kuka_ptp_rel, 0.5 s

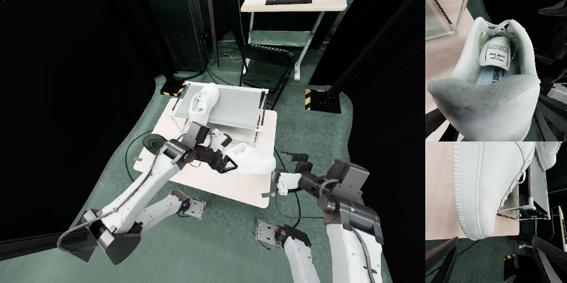R joints -8 54 46 -45 -42 -102, 249 -151 198, 53 60 -60, 71 6 70, 97. L joints -17 66 56 -51 42 -3, 216 46 205, 15 -74 -65, -49 -63 60, 83. Camera 59 3 717, 40 23 -89, 27 -95 -13

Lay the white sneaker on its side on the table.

R: PTP_REL {A1 0.37, A2 -0.12, A3 -0.02, A4 0.11, A5 0.38, A6 0.65}
R: GRIP(98.2)
L: GRIP(42.8)
